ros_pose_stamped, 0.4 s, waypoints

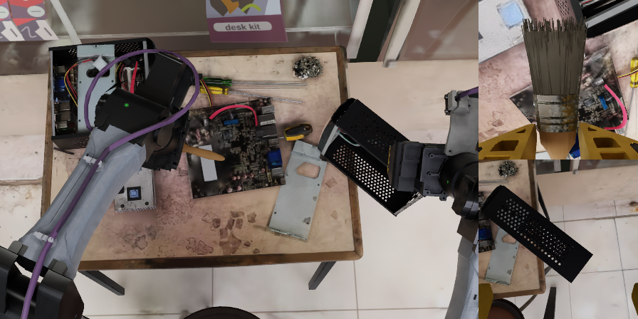R 280 -280 300, 48 -1 -88, 0 -100 1, 93. L 333 108 135, 18 -5 -98, 96 -21 18, 25. Camera 54 -22 1052, 27 1 -96, 6 -100 0
right_pose: {position: {x: 0.2802, y: -0.2803, z: 0.2998}, orientation: {x: 0.969, y: 0.000, z: 0.245, w: 0.004}}
right_gripper: {position: 0.0930}
left_pose: {position: {x: 0.3325, y: 0.1076, z: 0.1354}, orientation: {x: 0.775, y: 0.625, z: 0.055, w: 0.074}}
left_gripper: {position: 0.0251}

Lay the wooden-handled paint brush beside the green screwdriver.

right_pose: {position: {x: 0.2801, y: -0.2803, z: 0.2999}, orientation: {x: 0.969, y: 0.000, z: 0.246, w: 0.004}}
left_pose: {position: {x: 0.4883, y: 0.0288, z: 0.1068}, orientation: {x: 0.727, y: 0.656, z: 0.147, w: 0.142}}
left_gripper: {position: 0.0000}
